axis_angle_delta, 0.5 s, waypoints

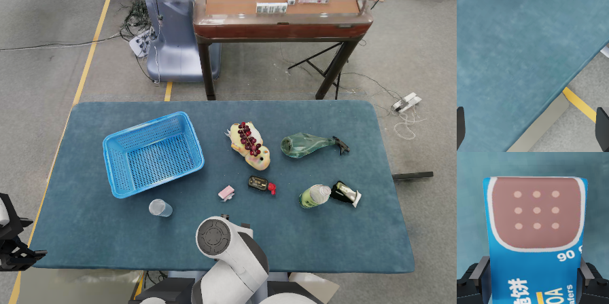R 267 20 73, -1 -1 -100, -99 11 1, 50. L 253 471 309, 0 0 -100, -75 -66 0, 85. Camera 271 -22 872, 36 4 -93, 3 -100 -3

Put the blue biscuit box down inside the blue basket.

right position: -0.7 -0.6 2.6; rotation: 0.29 -0.28 0.92 1.3; gripper: 5.0
left position: 0.1 0.0 0.0; rotation: -0.72 -0.41 0.57 0.4
